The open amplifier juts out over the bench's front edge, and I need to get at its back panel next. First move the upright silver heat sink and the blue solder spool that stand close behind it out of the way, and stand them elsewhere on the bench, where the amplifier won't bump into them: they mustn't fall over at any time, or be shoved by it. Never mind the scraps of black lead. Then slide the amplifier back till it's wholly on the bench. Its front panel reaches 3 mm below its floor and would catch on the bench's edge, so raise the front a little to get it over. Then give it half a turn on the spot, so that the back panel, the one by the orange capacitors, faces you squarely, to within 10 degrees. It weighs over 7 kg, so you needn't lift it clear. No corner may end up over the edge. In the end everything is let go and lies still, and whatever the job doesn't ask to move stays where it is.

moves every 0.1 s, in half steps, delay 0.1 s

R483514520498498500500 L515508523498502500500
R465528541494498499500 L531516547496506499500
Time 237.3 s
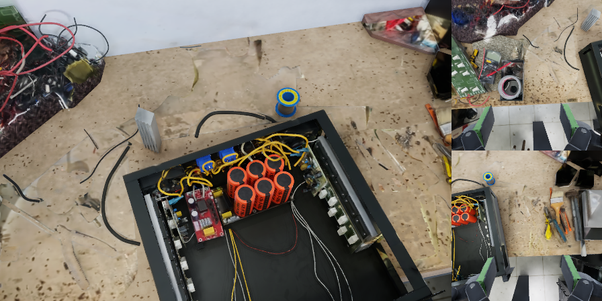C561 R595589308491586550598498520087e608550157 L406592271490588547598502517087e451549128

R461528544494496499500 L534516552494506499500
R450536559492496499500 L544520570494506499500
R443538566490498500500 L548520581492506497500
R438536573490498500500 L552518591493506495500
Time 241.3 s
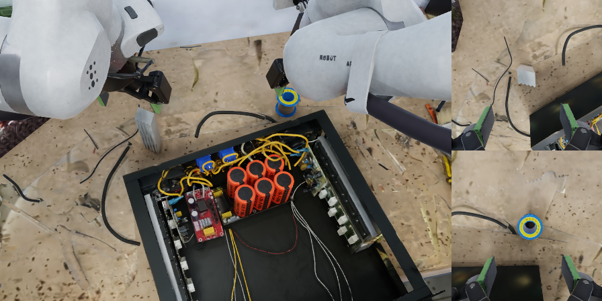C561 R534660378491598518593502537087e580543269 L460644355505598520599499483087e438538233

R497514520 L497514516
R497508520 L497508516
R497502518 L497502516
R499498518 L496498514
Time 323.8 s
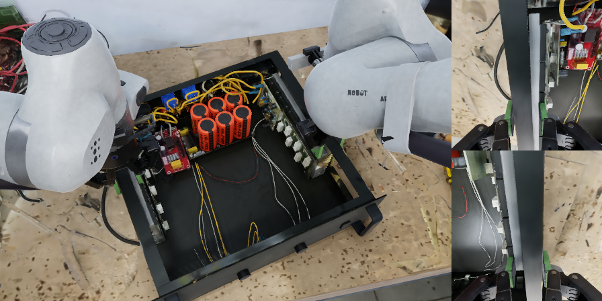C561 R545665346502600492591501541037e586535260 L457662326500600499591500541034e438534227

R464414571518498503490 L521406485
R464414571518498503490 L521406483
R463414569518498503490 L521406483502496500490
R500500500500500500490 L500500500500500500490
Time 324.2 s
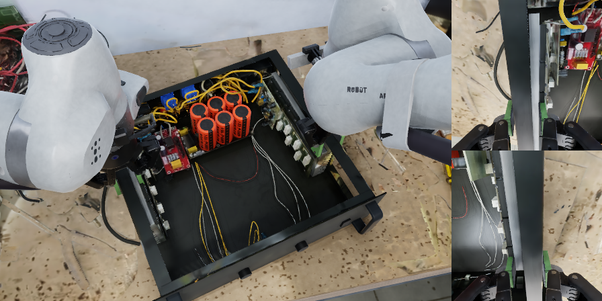C561 R545665347502600492591502542037e586536260 L457662326500600499591500542034e438534227

hold
L496500510
L496500510
R500500500500500500517 L496500510500500500520
R500500500500500500517 L496500510500500500520
R500500500500500500517 L496500510500500500520
R498500500500500500511 L498500510500500500514
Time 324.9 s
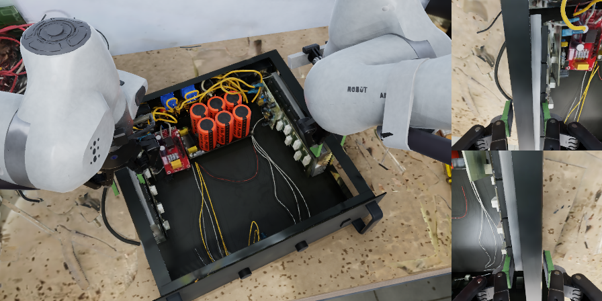C561 R546665347502600492591502542048e586536260 L456662326500600499590500543046e438534227

R493498495 L513498508
R489496494 L519498507
R489494494 L519498507
R491494494 L517500505
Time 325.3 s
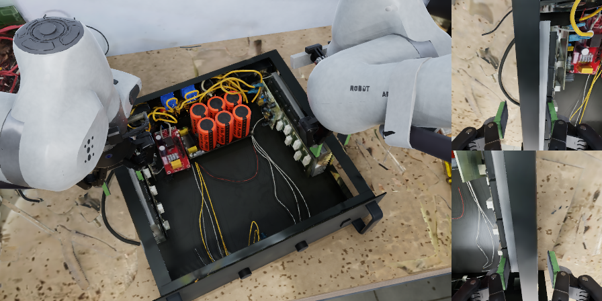C561 R546665347501600492591502542054e586536261 L455662327500600500590500543053e438534227

R493494495 L512500504
R496494497 L504502503
R500494498
R502494500
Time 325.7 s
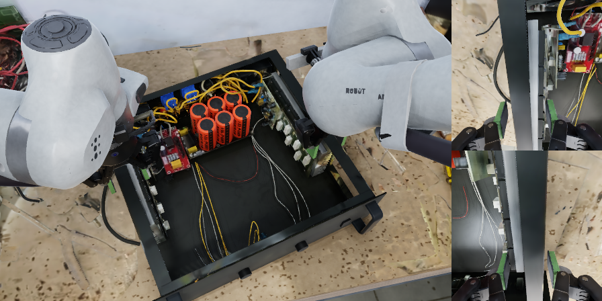C561 R545665347501600492590502543054e586536260 L457662328500600500591500542053e438534228

R504496503504502501500 L497500495
R503496507508500501500 L497500491
R501498508512500502500 L498502489500498500500
R501500504516498503500 L498502488500496500500
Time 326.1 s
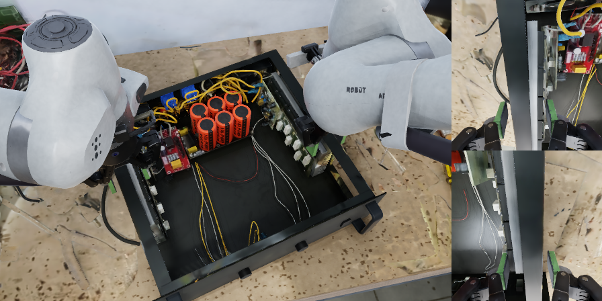C561 R545665348501600494591502542054e586536260 L457662328500600500591500542053e438535228

R505502497512498502500 L498502488
R508500489508498499500 L498502488
R510498487 L498502488
R510496489 L498502488
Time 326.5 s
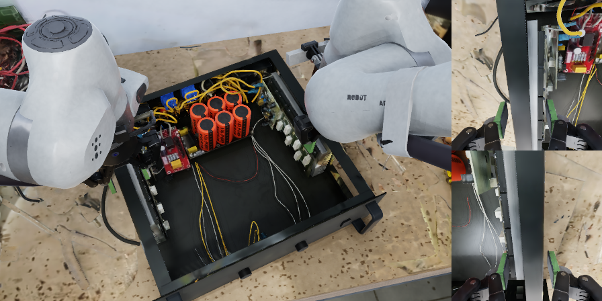C561 R544666350499600499590502543054e586535260 L457662328500600500591500542053e438535228

R510498489 L498502489
R510498489 L499498494
R510498489 L499496496
R507498493 L498494500
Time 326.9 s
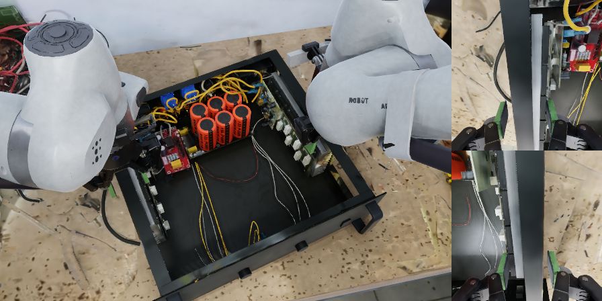C561 R544665349499600499590502543054e586535259 L457663326500600499590500543053e438535228

R507498497 L498494500
R504500501 L498494498
R504502503 L498494498
R501502504 L498496498
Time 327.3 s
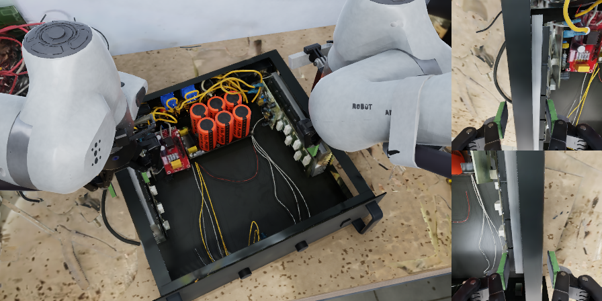C561 R545665348499600500590501543054e586534258 L457663326500600500590500544053e438534228

R499502504
R499502504
R497502504
R497502504
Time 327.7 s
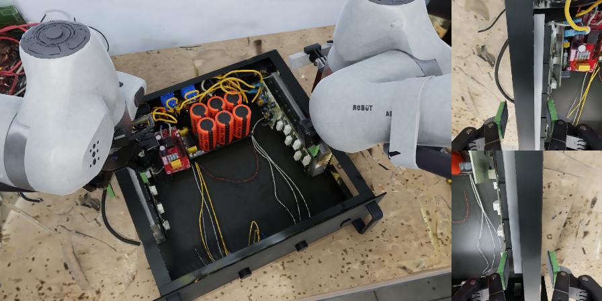C561 R545665348500600500590500543054e586534258 L457662326500600500590500544053e438534227

R497502504
R497502504
R497502504
R497502504
R497502504
R497502504498500500460 L502502502500500500460
R497502504498500500460 L502502502500500500460
R497502504498500500460 L502502502500500500460
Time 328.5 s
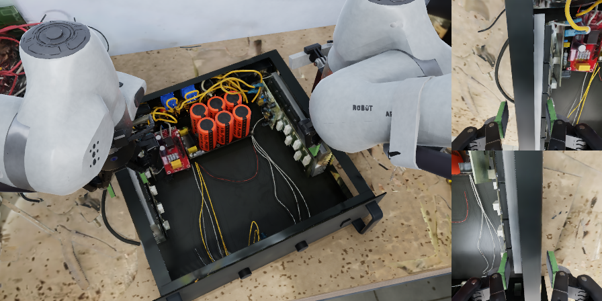C561 R545665348500600500590500543044e586534258 L457662326500600500590500544044e438534227

R501502504500500500463 L500502500500500500463
R501502504500500500463 L498502500500500502466
R501502504500500500463 L498502500500500502466
R501502504 L498502500500500502466
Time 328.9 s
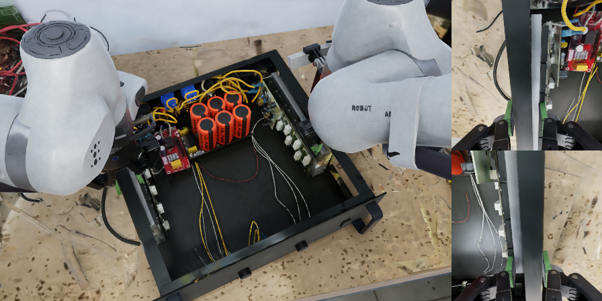C561 R545665348500600500590500543037e586534258 L457662326501600500590499544034e438534227

R501502504
R501502504 L498502500
R501502504
R501502504
R501502504
R501502504
R501502504
R501502504 L498502500
R501502504
R501502504
R501502504
R501502504
R501502504
R501502504
R501502504
R501502504
R501502504
R499498506 L500496502
R497492506498500500490 L503488507
R497486508 L503482509
R496480510 L502476511
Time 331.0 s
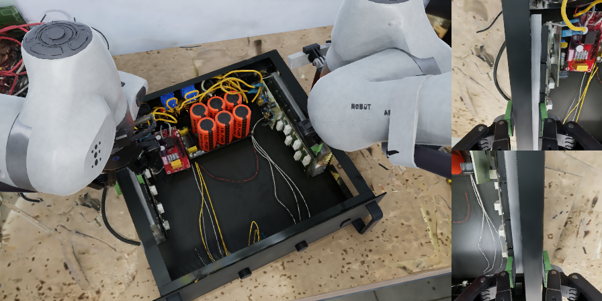C561 R545665348500600499590500543037e586534258 L457662326500600501590500544034e438534227

R494476513 L504470511
R493470517 L504464511
R491464519 L506458511
R490460523 L508452511
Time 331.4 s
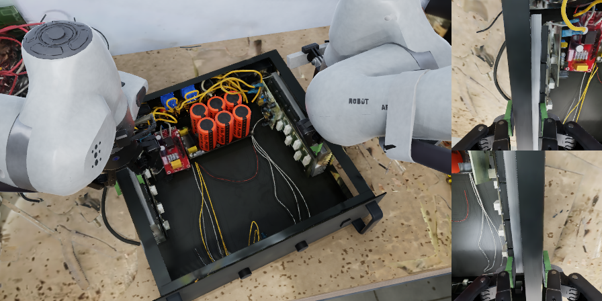C561 R545665348501600497590500543037e586535259 L457662326500600500590500544034e438534227

R488454526506498503490 L508444511
R485448530506498503490 L510438512
R484444534508498503490 L510432512
R482438538508498503490 L512426512
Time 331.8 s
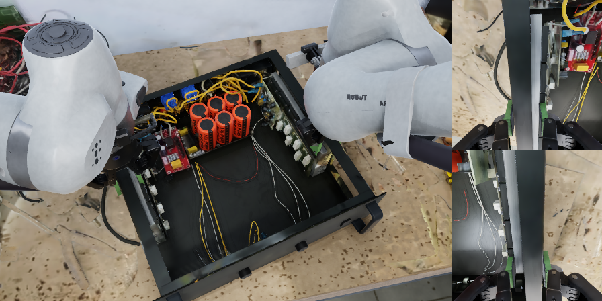C561 R545665348502600496590500543037e586535259 L457662326500600500590500544034e438534227

R482432540510498504490 L512420514
R479428543512498504490 L514414514
R478422547512498504490 L514408514502502498490
R476416551514498504490 L516402515
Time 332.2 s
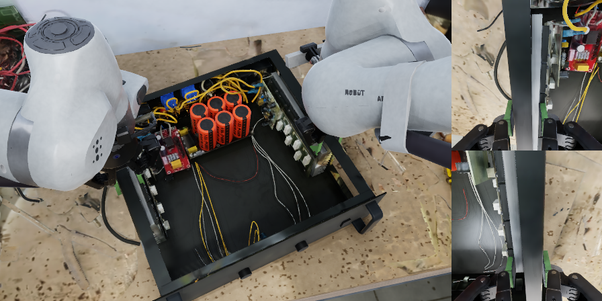C561 R545665348503600494590500543037e585536260 L457662326500600499590501544034e438534228

R475416553514498504490 L516402513
R473418552515498506490 L517402511
R473418552515498506490 L517402509
R471418552515498506490 L517402507504502499490
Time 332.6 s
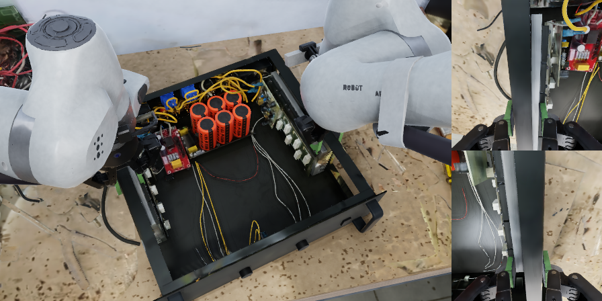C561 R545665348503600492590500543037e585536261 L458662326500600498590501544034e438534228

R471418554517498507490 L517402505
R471418556517498507490 L518402503
R500500500500500500490 L500500500500500500490
hold
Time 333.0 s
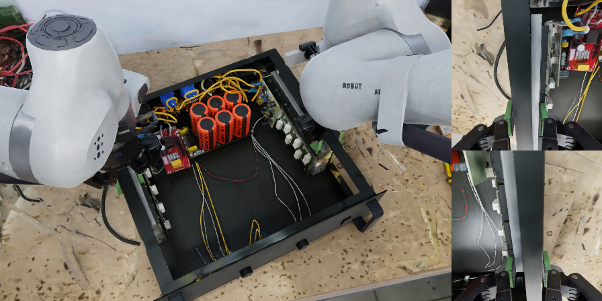C561 R545665348503600492590500543037e585536261 L458662326500600498590501545034e438535228

L496500510
L496500510
R500500500500500500517 L496500510500500500519
R500500500500500500517 L496500510500500500519
R500500500500500500517 L496500510500500500519
R498500498500500500510 L498498510500500500513
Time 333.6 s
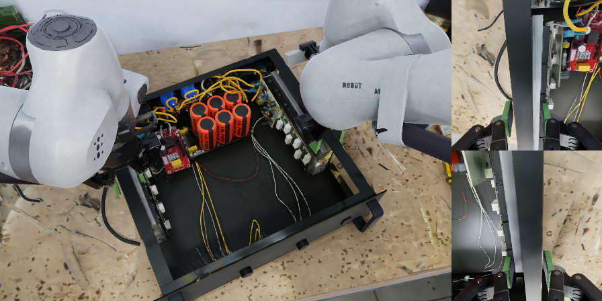C561 R545665349504600492590500543048e585537261 L457662326499600498589502545046e438535228

R495498493 L507496509
R493496491 L509496508
R495496491 L509496506
R497496491 L506498503
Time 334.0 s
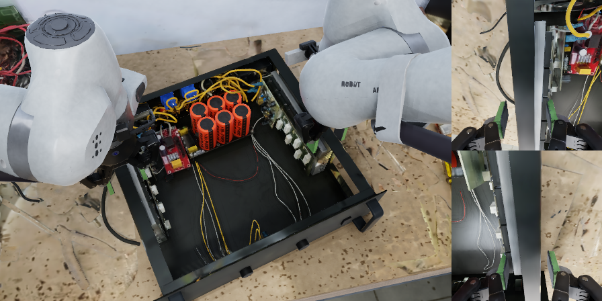C561 R545665349504600492590500543054e585537262 L457662327499600498589502545053e438535229

R501496494 L504498499
R503496494
R503496494
R503496494
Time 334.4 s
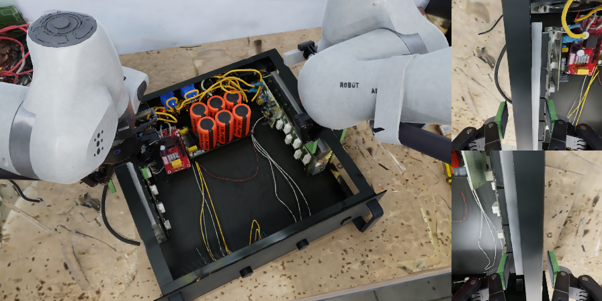C561 R545665349504600492590500543054e585537262 L457662328499600498589502545053e438535229

R503496496504500503500 L503500496
R503498496509498506500 L501502494502500498500
R502498498513498506500 L501502492
R505500495515498506500 L500504490505500497500
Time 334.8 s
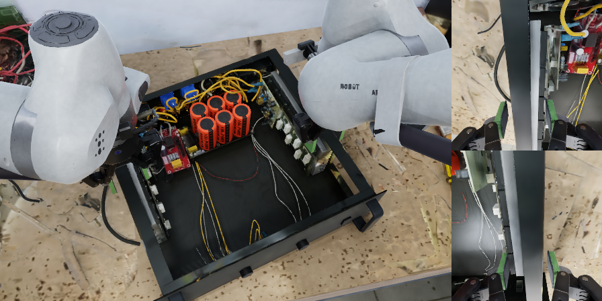C561 R544665350503600494590500543054e585537262 L457662328499600498589502545053e439535229

R507498493511498506500 L500504490
R509498493508498503500 L500504490
R509496495 L499502492
R507496497 L499500494505500497500
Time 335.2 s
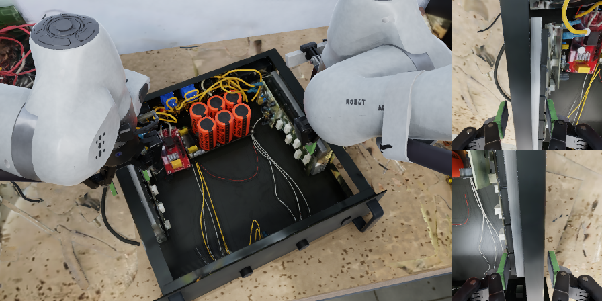C561 R544666349501600499590500543054e585535260 L458663327499600498590502545053e439535229

R506498499 L499498496505500497500
R506498499 L501498496505500497500
R506498499 L499498494
R505498497 L499496492
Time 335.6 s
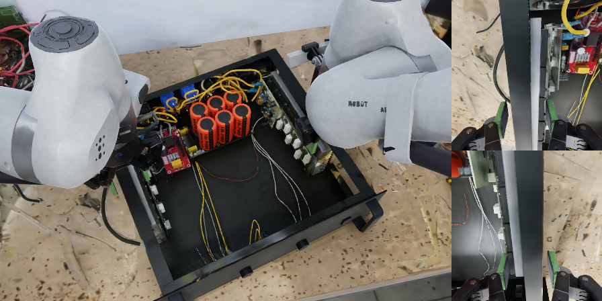C561 R545665349500600500590500543054e586535259 L458663327499600499589501545053e438535229

L499494492
L501492494
L503492496
L502496500
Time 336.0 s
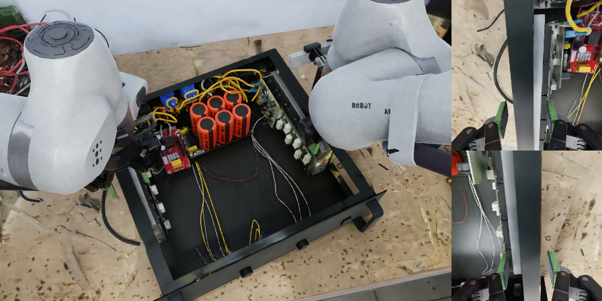C561 R545665349500600500590500544054e586535258 L457663326500600500589500545053e438534228

hold
hold
L500504500
L500504502
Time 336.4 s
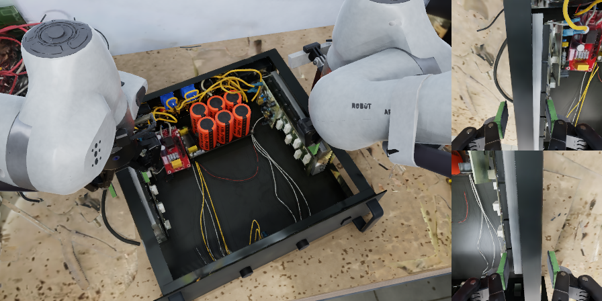C561 R545665349500600500590500544054e586534258 L458662326500600500590500545053e438534227

R498502502500500500460 L500504502500500500460
R498502502500500500460 L500504502500500500460
R498502502500500500460 L500504502500500500460
R502502502500500500463 L500504502500500500464
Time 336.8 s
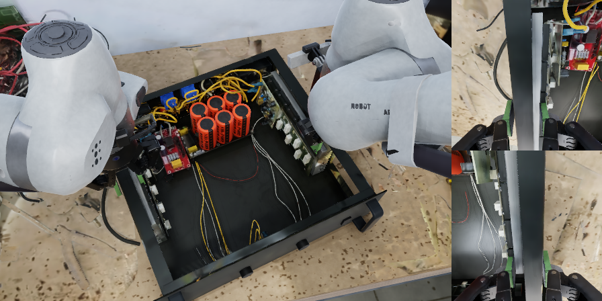C561 R545665349500600500590500544037e586534258 L458662326500600500590500544035e438534227

R502502502500500500463 L498504502500500502466
R502502502500500500463 L498504502500500502466
R502502502 L498504502500500502466
R502502502 L498504502
R502502502 L498504502
R502502502 L498504502
R502502502 L498504502
R502502502 L498504502
R502502502 L498504502
L498504502
L498504502
L498504502
L498504502
L498504502
L498504502
L498504502
L498504502
L498504502
L498504502
L498504502
R499494504 L499496504
R497488506498500500490 L501490506
R497482508 L501484508
R496476510 L502476511
R494470513 L502470511
R493462517 L504462511
R491456521 L504456511
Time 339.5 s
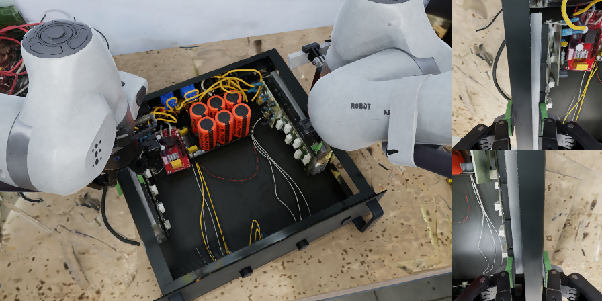C561 R545665349500600500590500544037e586534258 L458662326501600500590499544034e438534227

R490450525 L506448511
R487444530 L508442511
R484438534 L508436511
R484432538 L510428512
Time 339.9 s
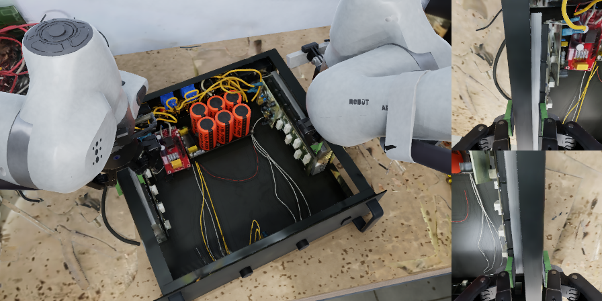C561 R545665349501600498590500544037e586535259 L458662326501600499590500544034e438534227

R481424542 L512422512
R481424544 L513422510
R479424545506500503490 L513422508
R478424547508500503490 L514422504
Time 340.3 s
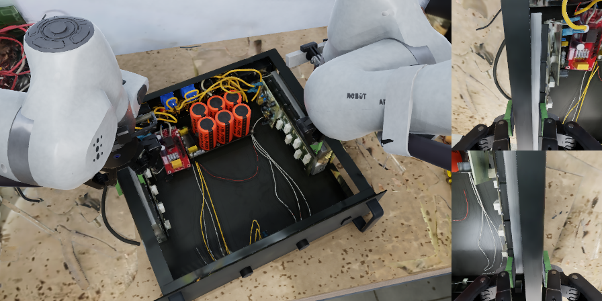C561 R545665349502600496590500544037e586535260 L458662326500600498590500544034e438534228

R476424549508500503490 L516422503
R476426551510500504490 L516422501
R473426552510500504490 L516422499
R473426554510500504490 L516422499
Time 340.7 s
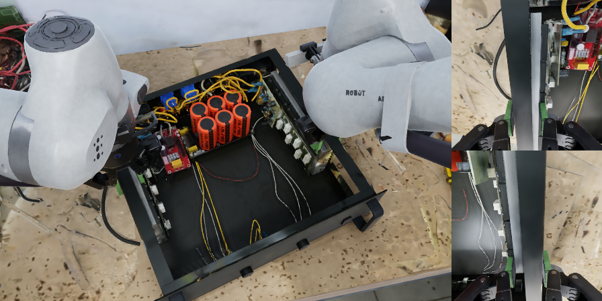C561 R545665349502600495590500544037e585536260 L458662326500600498590501544034e438534228

R473426556510500504490 L517422497
R471426556512500504490 L517422495
R470426558512500504490 L517422493
R470426558512500504490 L517422493
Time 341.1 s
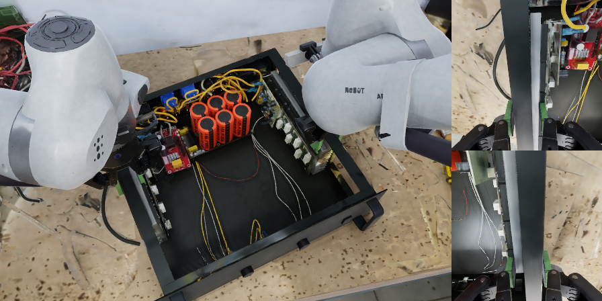C561 R545665349502600494590500544037e585536261 L458662326500600498590501544034e438534228

R468426560512500504490 L518422491
R468426560512500504490 L518422489
R468426562513500506490 L518422487
R466426561513502506490 L518422487
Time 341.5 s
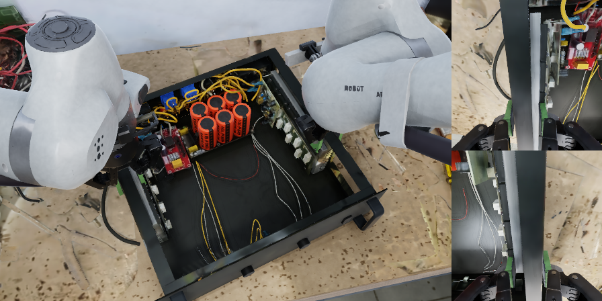C561 R545665349503600494589500545037e585536261 L458662326500600498590501544034e438534228

R466426561513502506490 L519422485
R466426563513500506490 L519422483
R464426563513500506490 L519422481
R463426565513498506490 L519422481504498501490
R463426565513498506490 L520422479
R461426565513498506490 L518424477504496501490
R461426565513498506490 L518424477504494501490
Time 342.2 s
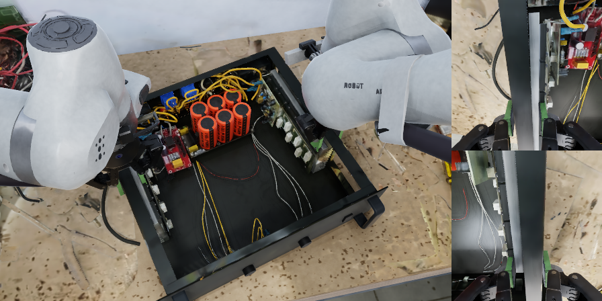C561 R545665350503600494589501545037e585537262 L459662326500600498590501544034e439534228

R460426562514498504490 L518424475504494501490
R460426562514496504490 L517424472504492501490
R458426562514496504490 L517424472504492501490
R458426562515496504490 L517424470504492501490
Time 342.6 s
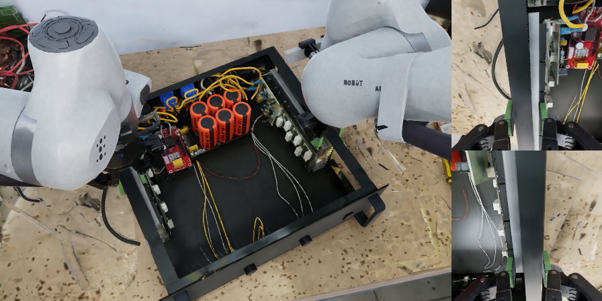C561 R545665351503600493589501546037e585537262 L459662326500600498589501545034e439534228

R456426562515496506490 L517424470504492501490
R456426562515496504490 L517424468504492501490
R455426564515494504490 L518424466504490501490
R453426563515494504490 L518424466504490499490
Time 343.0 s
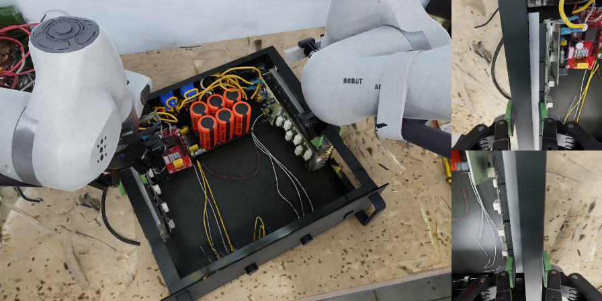C561 R545665351503600493588501547037e585537263 L459662326500600498589501545034e439534227

R453426563515494504490 L516424464504490499490
R452426561515494504490 L516424464504490499490
R452426561515494504490 L516424462504490499490
R450426561515494506490 L516424462502490498490
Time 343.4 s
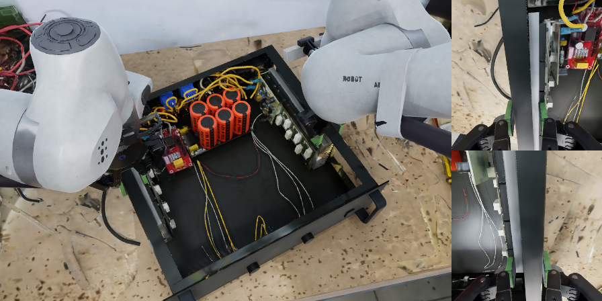C561 R545665352503600493588501548037e585538263 L460662326500600499589500546034e439534227

R450426561515494506490 L516424460502488500490
R450426561515494506490 L516424460502488500490
R448426561515494504490 L516424460502488498490
R448426561514494504490 L515424460502488498490
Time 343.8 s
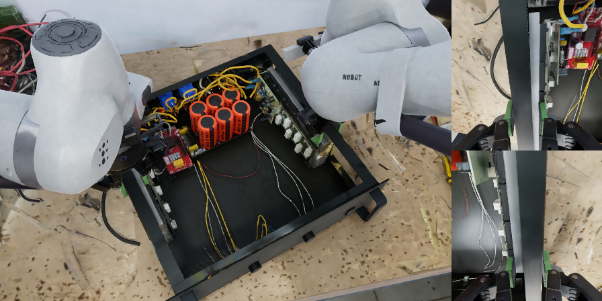C561 R545665353503600493587501550037e585538263 L460662325500600499588500548034e439534227

R446426558514494504490 L515424458502488498490
R446426558515492504490 L515424458502488498490
R446426558515492506490 L515424458502488498490
R444426558515494506490 L515424456502488498490
